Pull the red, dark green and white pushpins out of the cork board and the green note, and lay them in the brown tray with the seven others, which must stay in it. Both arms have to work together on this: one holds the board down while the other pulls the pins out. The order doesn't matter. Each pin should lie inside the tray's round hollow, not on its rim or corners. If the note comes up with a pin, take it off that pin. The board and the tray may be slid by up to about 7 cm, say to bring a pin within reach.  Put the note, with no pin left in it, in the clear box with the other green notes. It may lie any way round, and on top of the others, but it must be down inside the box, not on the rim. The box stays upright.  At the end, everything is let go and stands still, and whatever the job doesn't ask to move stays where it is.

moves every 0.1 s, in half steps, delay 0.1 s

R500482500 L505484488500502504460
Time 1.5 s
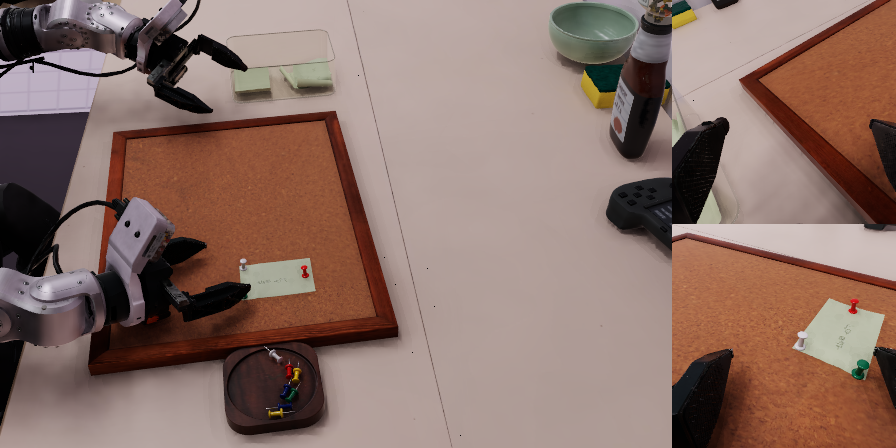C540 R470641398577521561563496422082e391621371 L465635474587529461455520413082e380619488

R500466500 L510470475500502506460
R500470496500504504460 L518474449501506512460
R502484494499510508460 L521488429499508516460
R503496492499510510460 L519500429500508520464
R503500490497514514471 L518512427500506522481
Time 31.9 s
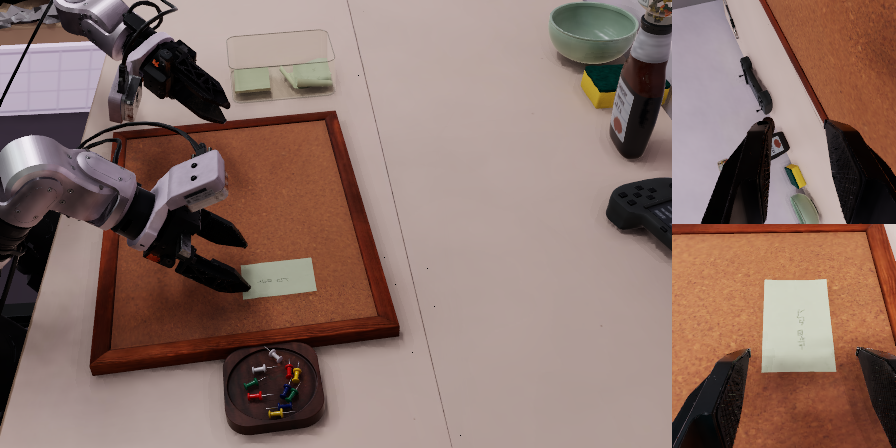C540 R475638397579561511514499401062e408622382 L471624447575544451476588541029e408593504

L504480494498504494500
L504484496498504494500
L502490496
L502494498
hold
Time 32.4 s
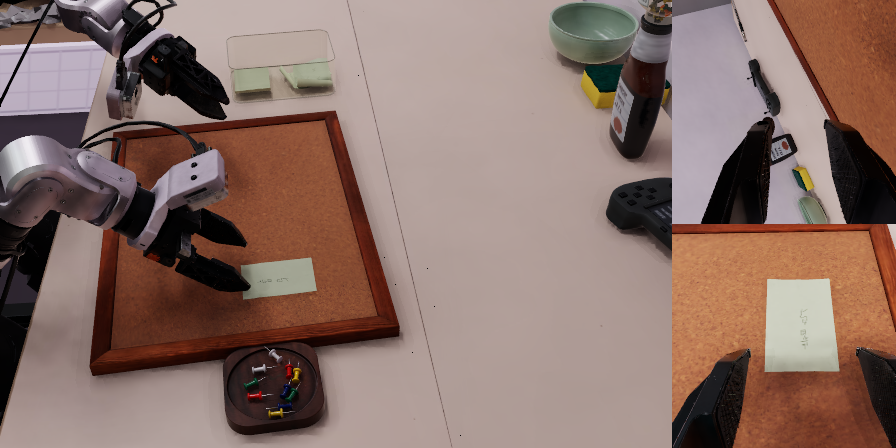C540 R475638397578561511514499401062e408622382 L471621446576541449479589540029e408592504

hold
hold
hold
R508514501
R514528501
R514532499
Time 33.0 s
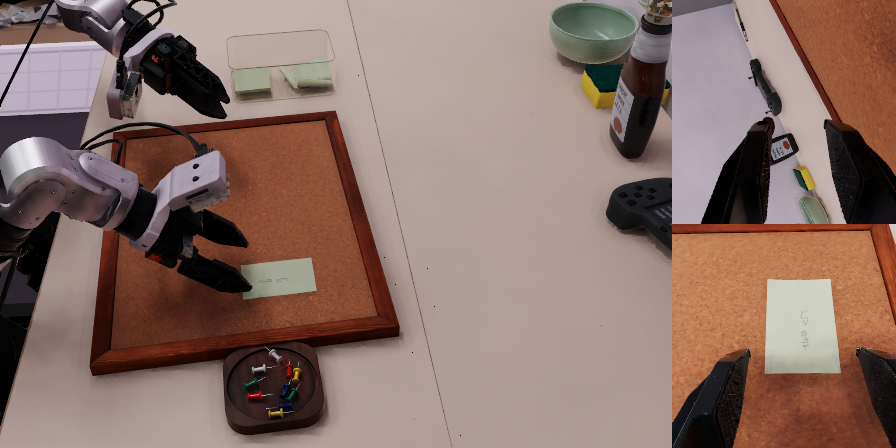C540 R476640398578561512515500401062e408622381 L471621446576541449479589540029e408592504

R510528497
R502522496
R498520496
R496516496
R494514496
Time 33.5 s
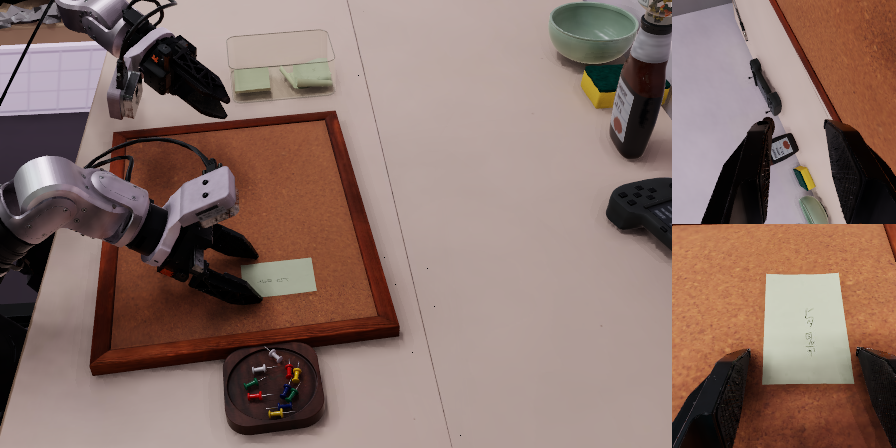C540 R478643398580559511514500401062e406622380 L471621446576541449479589540029e408592504

R492514495498502506483
R490516495498502506483
R490514497498500506490
R490514497498500506500
R490514497498500506500
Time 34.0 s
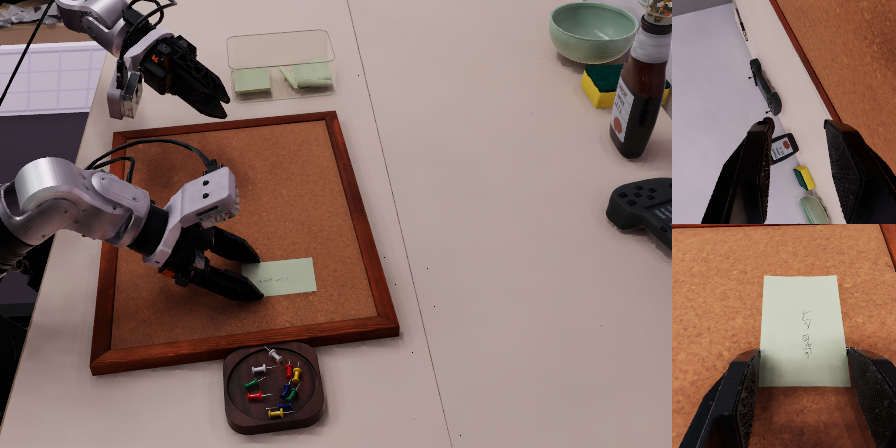C540 R478643398581558511514499401050e406622380 L471621446576541449479589540029e408592504

R492512497
R496500498500500504506
R498490500
R498470506
R499450510
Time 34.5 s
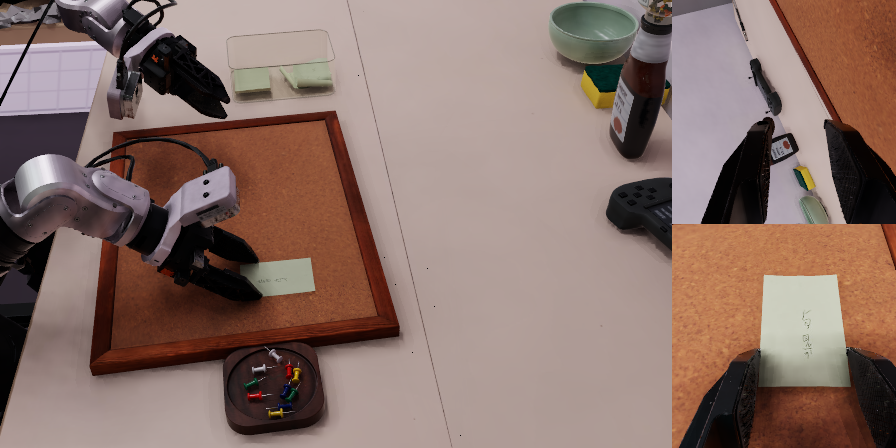C540 R477643398578562510514498401050e408622381 L471621446576541449479589540029e408592504

R502438528506490496500
R505432540515480493500
R502446548519470493500
R502458552523466494500
R502466552525464494500
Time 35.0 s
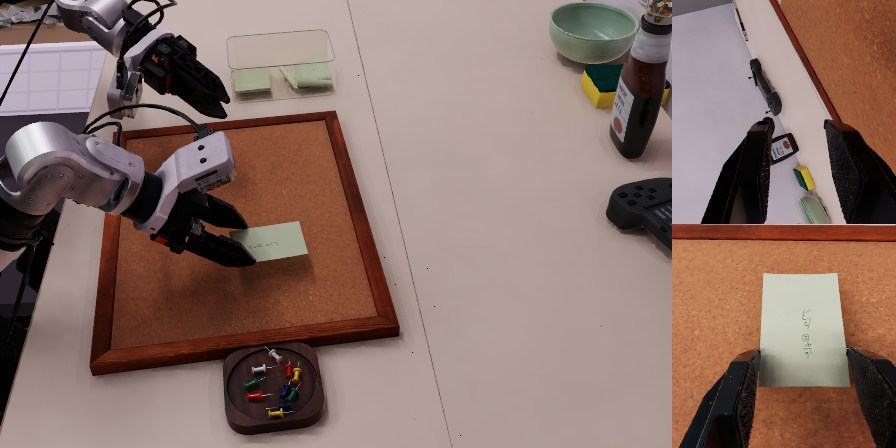C540 R475635404573563526528506404050e412620381 L471621446576541449479589540029e408592504

R504466558527464494500e511478459
R503466560527464492500e511476457
R501466564529462492500
R501466564531462492500
R504464558529464492500
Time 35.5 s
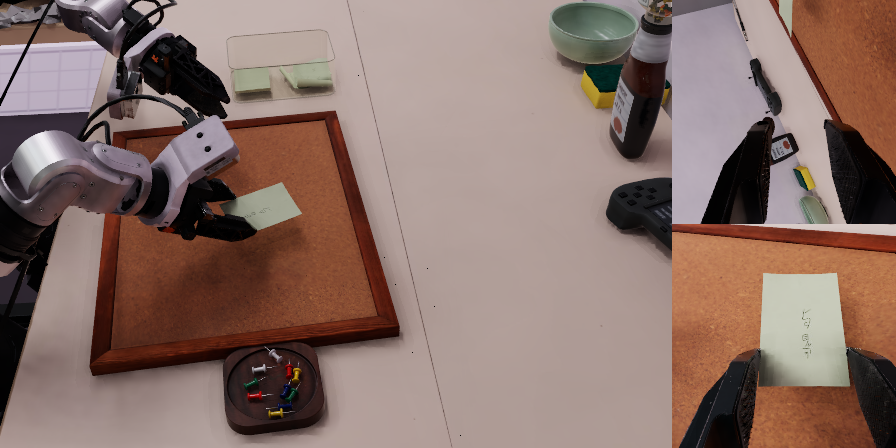C540 R473634414561557555553522418050e414616374 L471621446576541449479589540029e408592504

R506464557529464492500
R506466549525468492500
R510470533519478491500
R510470527515484491500
R512468525515486491500
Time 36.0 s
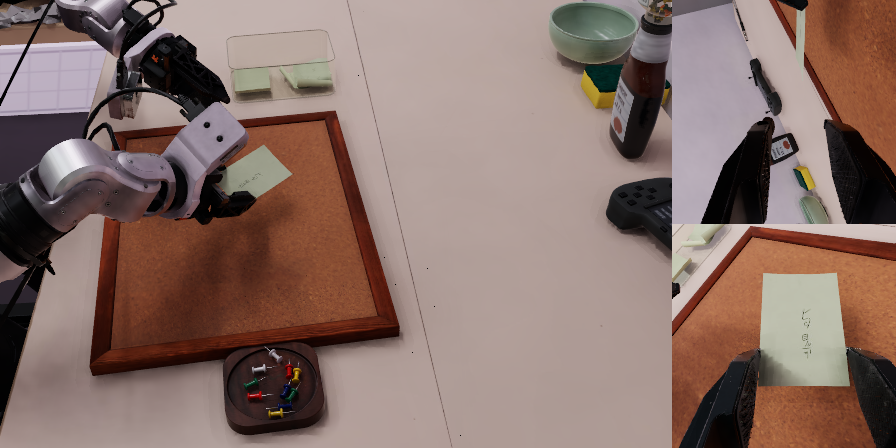C540 R471632423545548575569535436050e417613371 L471621446576541449479589540029e408592504

R512468523513486491500
R513470519513488491500
R513472513511490489500
R513472513511490489500
R515470515511490489500
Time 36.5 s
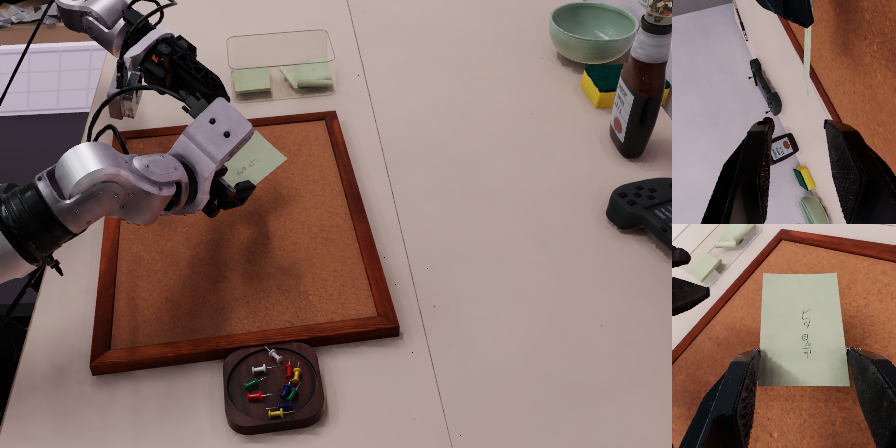C540 R470631427537543582574540446050e419612372 L471621446576541449479589540029e408592504

R515468515511492489500
R515470509507496490500
R516472505505498490500
R516472505505500488500
R516474503505502490500
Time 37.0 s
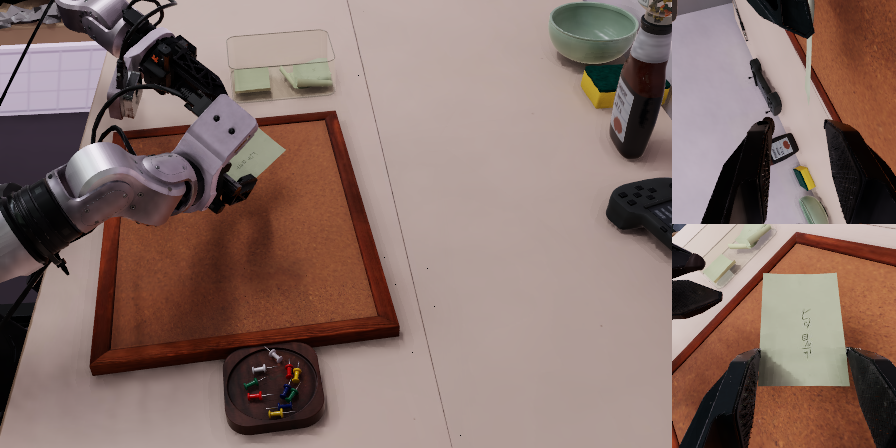C540 R470631428533541585576541450050e420611372 L471621446576541449479589540029e408592504

R516472501505502488500
R516472501505502488500
R514476501505502490500
R508484501502500494500
R504492500
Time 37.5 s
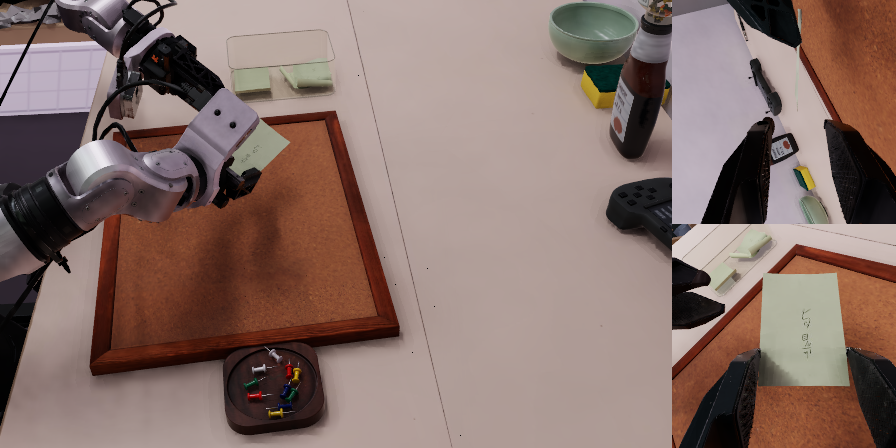C540 R472628429535538585578539451050e420611372 L471621446576541449479589540029e408592504

R502496500
hold
hold
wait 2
L515506489
L528512478
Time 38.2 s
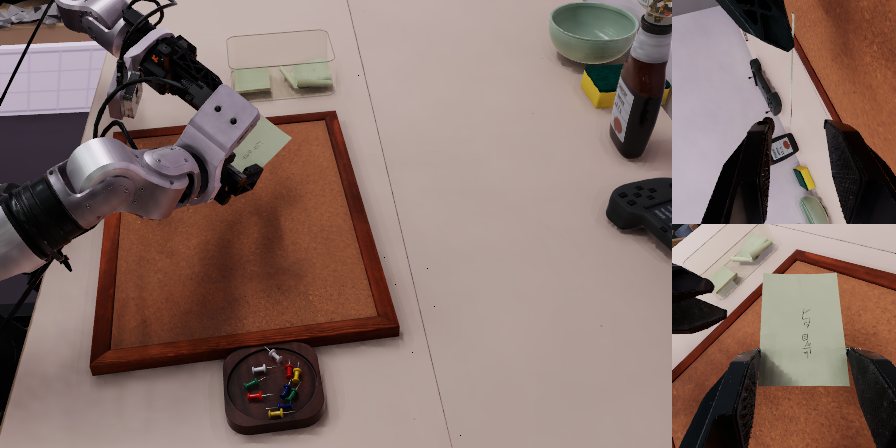C540 R472628429535538586578538451050e421611372 L472621446576540449480589540029e409593503

L534518477
L532520480
L529518484
L527518486
L517512491502498502471
